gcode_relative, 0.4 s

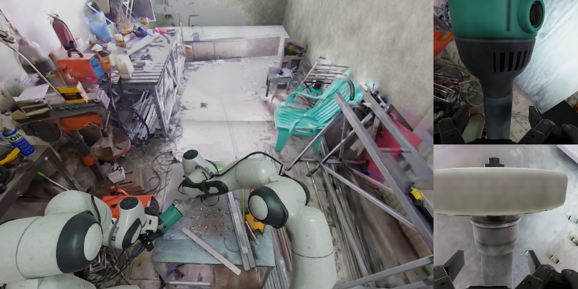R 559 103 54, 0 0 -100, -65 -76 0, 88. L 303 339 35, -8 6 -99, -65 -76 0, 86. Camera -75 -44 1107, 70 3 -71, 2 -100 -2

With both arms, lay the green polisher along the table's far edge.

T1 G91 G1 X-0.4 Y0.1 Z-0.3 A0.0 B0.0 C0.0 S87.8
T2 G91 G1 X-0.9 Y-0.3 Z0.0 A0.0 B0.0 C0.0 S85.5
